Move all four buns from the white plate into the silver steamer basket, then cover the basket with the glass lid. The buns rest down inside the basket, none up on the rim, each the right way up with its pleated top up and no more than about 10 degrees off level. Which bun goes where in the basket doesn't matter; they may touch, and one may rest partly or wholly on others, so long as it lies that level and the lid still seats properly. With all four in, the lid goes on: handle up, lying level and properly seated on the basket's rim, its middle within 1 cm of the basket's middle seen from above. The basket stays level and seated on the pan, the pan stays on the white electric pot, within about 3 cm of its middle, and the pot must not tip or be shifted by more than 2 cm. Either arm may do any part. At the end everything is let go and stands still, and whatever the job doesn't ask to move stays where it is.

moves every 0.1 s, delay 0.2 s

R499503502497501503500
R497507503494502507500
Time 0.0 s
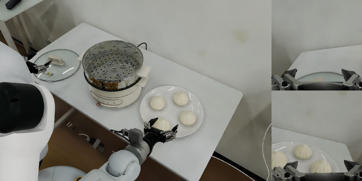C550 R535701380556531577583477449091e435657255 L380704479532523592590523463090e300657344

R496505508492502509500
R495506509491502511500
R495504511491502511500
R496505511490502511500
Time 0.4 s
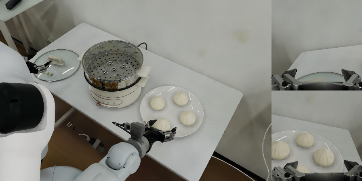C550 R533707380553549569584482449091e440659256 L380704479532523592590523463090e300657344

R496505513490502511500
R498504513491502511500e595465489
R496506511488500510500
R497509508485499510500e615437506
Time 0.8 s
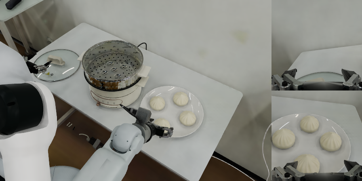C550 R531711383547565560583491445091e453659259 L380704479532523592590523463090e300657344

R500504505490497505500e577453510
R505501504492498502500
R500507502491501506500
R500503507493501507500e541477521
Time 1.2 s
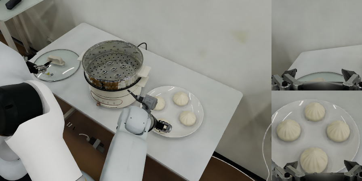C550 R528715385537580547584494446091e489641261 L380704479532523592590523463090e300657344

R505498505496500502500e531475514
R506499504497500501500
R500504503495500504500
R500504505495501506500e525485520
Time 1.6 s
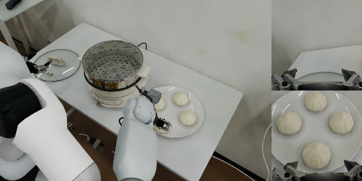C550 R527717386531586541583496445091e501634268 L380704479532523592590523463090e300657344

R502502505494501505500e527481521
R507498503496501501500
R506495504
R503498501
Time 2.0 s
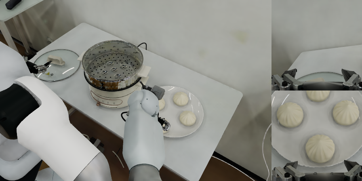C550 R526719387524591534583499444091e507631273 L380704479532523592590523463090e300657344

hold
hold
hold
hold
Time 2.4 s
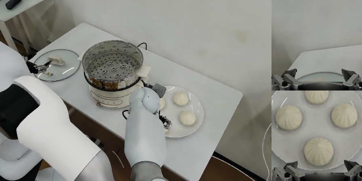C550 R527718388525591534582498443091e508632275 L380704479532523592590523463090e300657344

R503511505
R506522510
R506531514e501519515
R506532516e502517518
R507529515
R506526515
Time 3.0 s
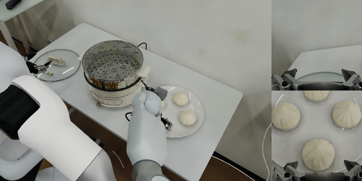C550 R530728391525591533583498444091e508636278 L380704479532523592590523463090e300657344

R505526514
R502516509501500501469e505502510
R499506504501500501469e506495505
R503499500500500499478
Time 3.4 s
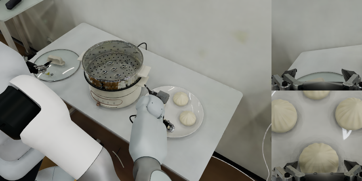C550 R532738396525591534582499443087e507643284 L380704479532523592590523463090e300657344

R503499500500500500492
R501499500500500500493
R501499500500500500493
hold
